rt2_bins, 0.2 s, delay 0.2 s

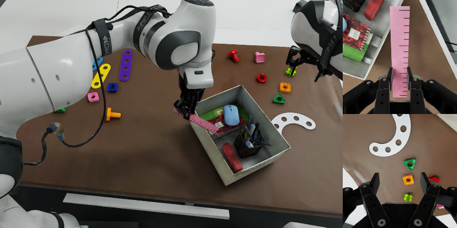R 525 -426 251, -3 -12 -99, 42 90 -13, 70. L 367 -49 220, -24 0 -97, -82 54 20, 27. Camera -8 -38 847, 51 6 -86, 9 -100 -2

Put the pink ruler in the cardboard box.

0 128 128 128 128 128 128 51 129 127 128 128 128 128 254
